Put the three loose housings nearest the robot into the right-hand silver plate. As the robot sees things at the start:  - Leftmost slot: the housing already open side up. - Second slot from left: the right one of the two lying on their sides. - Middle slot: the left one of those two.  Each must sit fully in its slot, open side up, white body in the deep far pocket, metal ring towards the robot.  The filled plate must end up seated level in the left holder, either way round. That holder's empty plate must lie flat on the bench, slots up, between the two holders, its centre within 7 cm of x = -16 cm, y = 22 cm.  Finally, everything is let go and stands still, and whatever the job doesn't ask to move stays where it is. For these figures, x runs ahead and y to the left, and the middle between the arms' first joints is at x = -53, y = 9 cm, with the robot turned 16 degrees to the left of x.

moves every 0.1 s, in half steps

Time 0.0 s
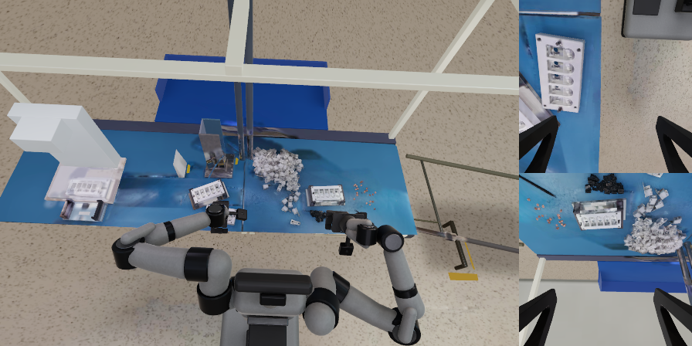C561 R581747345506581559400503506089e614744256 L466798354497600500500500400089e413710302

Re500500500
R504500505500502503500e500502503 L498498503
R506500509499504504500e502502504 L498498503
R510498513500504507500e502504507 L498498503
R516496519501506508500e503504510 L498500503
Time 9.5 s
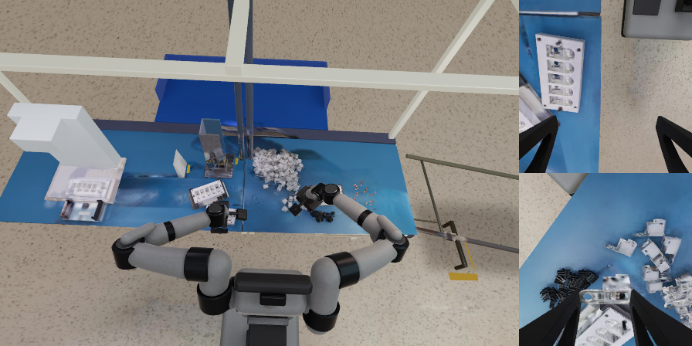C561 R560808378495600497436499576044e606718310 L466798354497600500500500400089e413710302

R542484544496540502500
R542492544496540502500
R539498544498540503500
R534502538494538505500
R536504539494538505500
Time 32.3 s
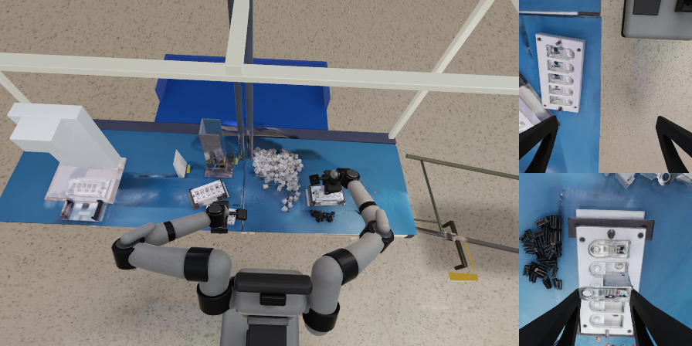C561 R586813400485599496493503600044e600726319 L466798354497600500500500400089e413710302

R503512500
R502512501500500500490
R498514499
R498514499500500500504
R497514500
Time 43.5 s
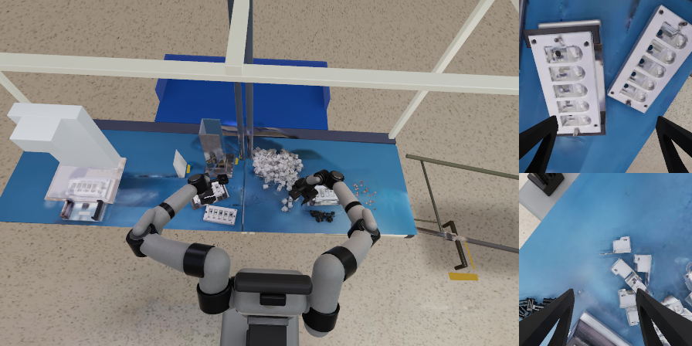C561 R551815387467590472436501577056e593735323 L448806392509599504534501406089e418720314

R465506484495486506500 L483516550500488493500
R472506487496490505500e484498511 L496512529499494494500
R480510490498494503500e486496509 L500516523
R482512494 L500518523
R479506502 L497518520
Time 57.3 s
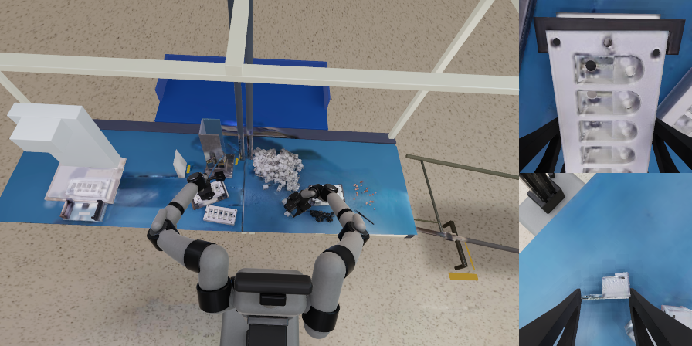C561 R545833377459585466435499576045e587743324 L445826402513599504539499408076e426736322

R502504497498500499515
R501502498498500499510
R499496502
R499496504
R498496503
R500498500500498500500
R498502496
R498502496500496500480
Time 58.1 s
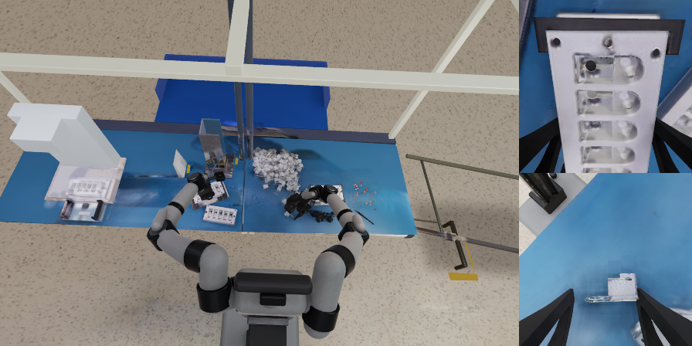C561 R546834376459585466435500576052e587744324 L445826402513599504539499408076e426736322

R498500499500496500480
R498500499500498500490
R498500499500498500493
R500498500500500500493
R500498500500500500493
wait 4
R500484500501500498490
R500468500502498497490
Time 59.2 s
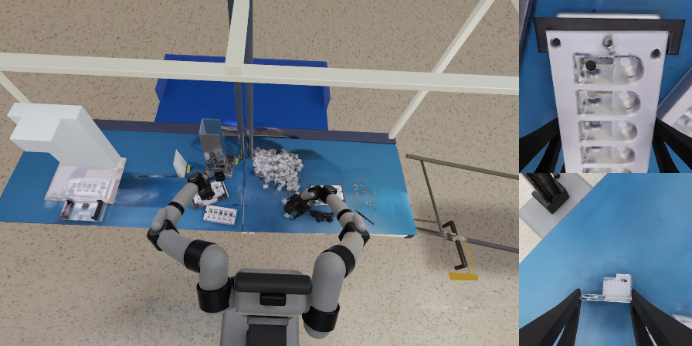C561 R545833375461585464433501575044e588742324 L445826402513599504539499408076e426736322

R504470505514500488490
R508482509524500478490
R510492503528498473490
R515494504529500472490
R514492508529500472490
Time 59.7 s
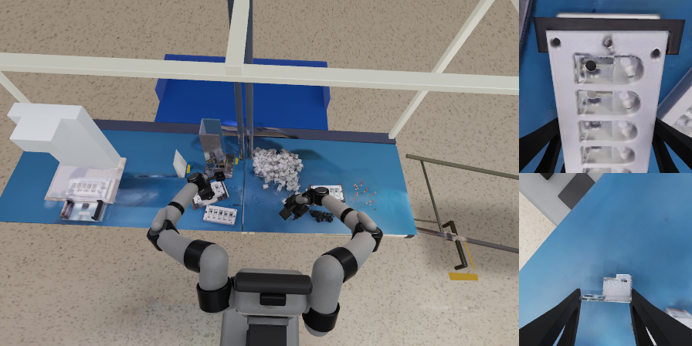C561 R545831374480596481432500574044e595732320 L445826402513599504539499408076e426736322

R511490508529498472490
R508492506529498472490
R506492505530498473490
R508492506529498474490
R507492508528498473490
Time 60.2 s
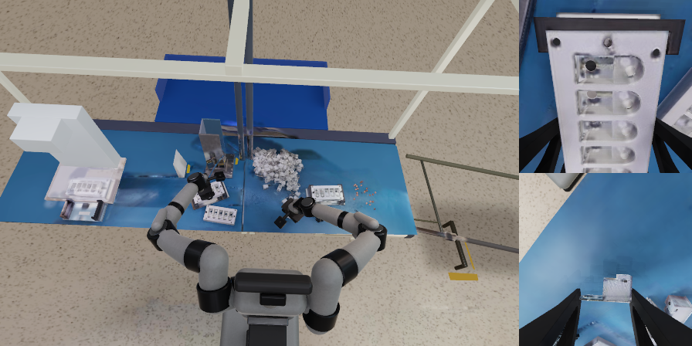C561 R548830373505600504431500573044e596726319 L445826402513599504539499408076e426736322

R507492508529498472490
R499490504528496473490
R494490501526494475490
R499490504528496473490
R499492504528496473490
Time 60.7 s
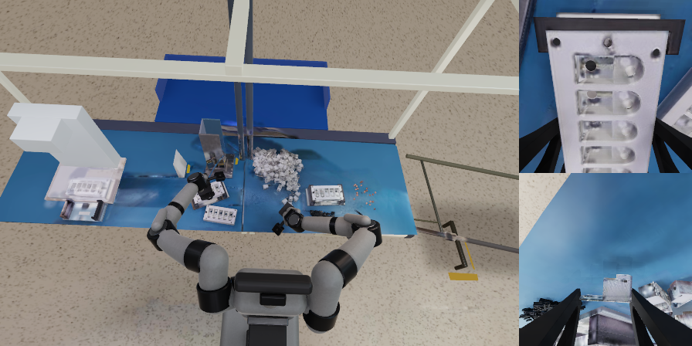C561 R550829373529591528430501571044e592726322 L445826402513599504539499408076e426736322

R495492504528496473490
R495500504523498480490
R494508505518498486490
R498512506509498492490
R501518498
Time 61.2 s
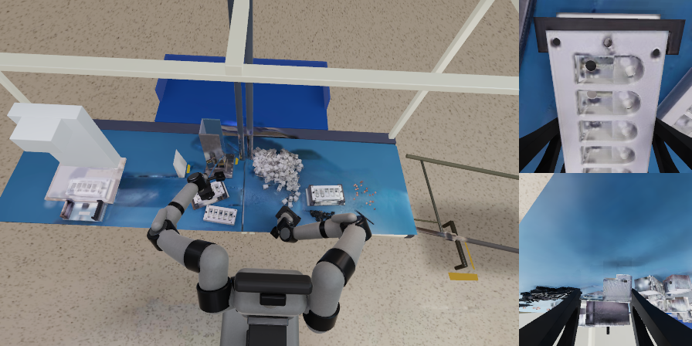C561 R549830374541581542428500570044e585729325 L445826402513599504539499408076e426736322

R500514497
R501508498500500500515
R497504500502500501515
R497502500502500501511
hold
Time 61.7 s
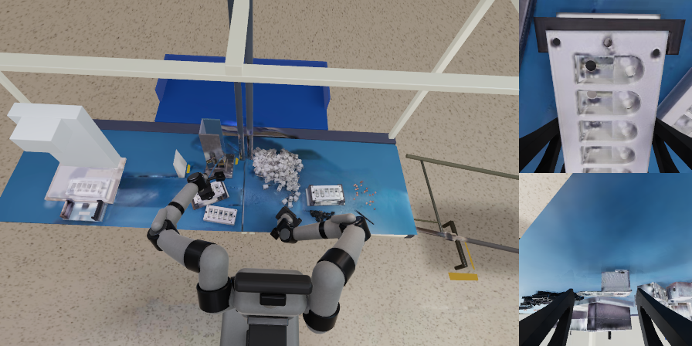C561 R549831374541581541429501570057e585730325 L445826402513599504539499408076e426736322

hold
hold
R500502500496500502500
R500502500492500507500
R497502498482500517500
R500504490475500524500
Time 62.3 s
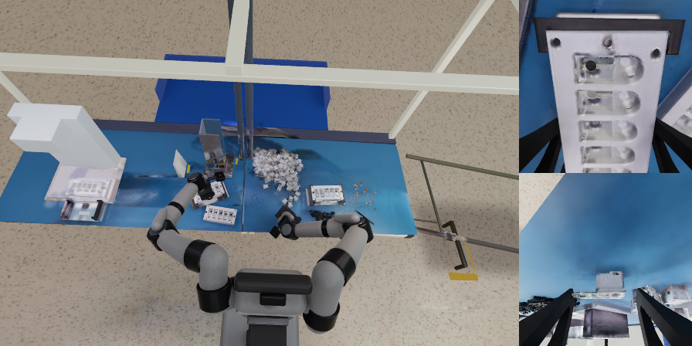C561 R548832374534587535428500569057e587729324 L445826402513599504539499408076e426736322

R503502490472500527500
R504504488471502526500
R501504488471502526500
R498504489471500526500
R503504490471500526500
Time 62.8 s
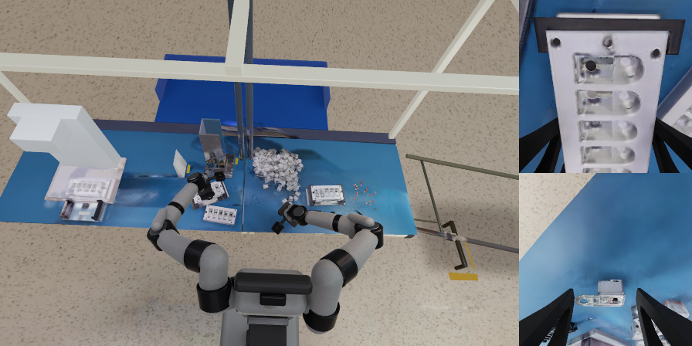C561 R546832372512599512427501569057e594726320 L445826402513599504539499408076e426736322

R504504491472502527500
R502504491484502515480
R502504494495502504480
R498502493499500502490
R498502493499500502493
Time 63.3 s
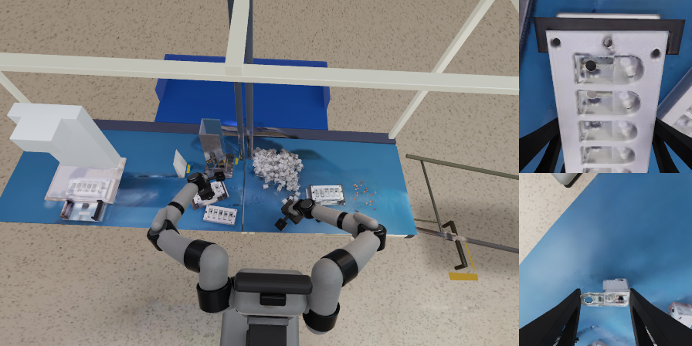C561 R547832372504600503428500570044e596727319 L445826402513599504539499408076e426736322

R498502493499500502493
R496502492499500502493
R498502493
R499502494
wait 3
L499496504
L498494509
L498488509
L500484507
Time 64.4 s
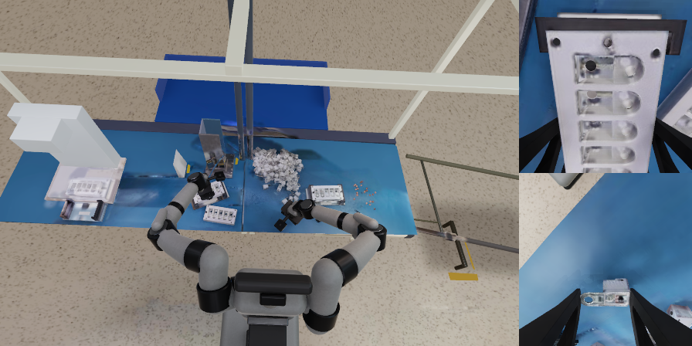C561 R546832372503600503428500569044e596727319 L445826403513599504539499408076e426736322

L498478506
L495472506
L498466506
L498462506
L498456506
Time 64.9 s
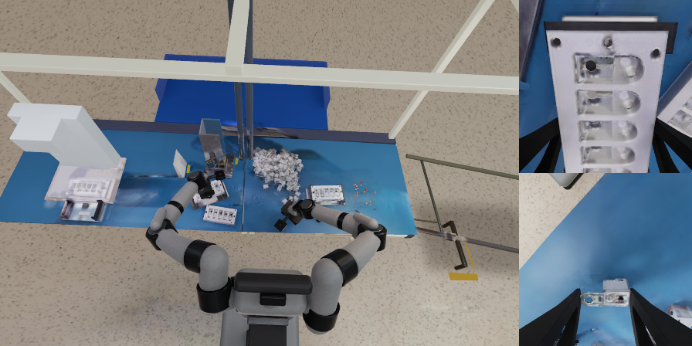C561 R546832372503600503428500569044e596727319 L445822403512599505538500408076e426734322

L496452505
L504454501
L512460494498502499490
R500486500 L536474482497508498490
R500470500 L556484472496512499490
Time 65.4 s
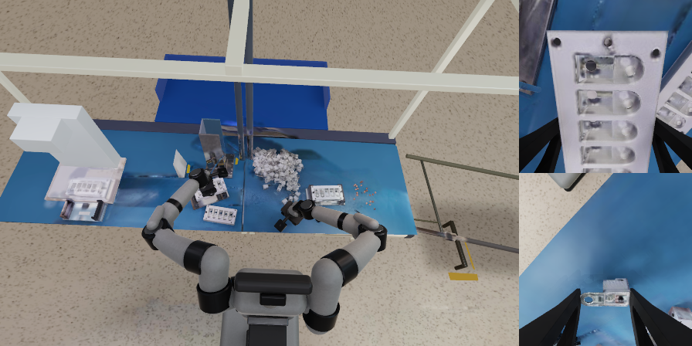C561 R546832370502600502428500570044e597726319 L450815402512599505535500406076e424730321

R501462506 L556488475498512499490
R512448524503506500490 L557488478498510499490
R520438533503512500490 L554490481500510500490
R526434539504514501504 L564492475500512500490
R518448533504508501500 L551490486501510498490
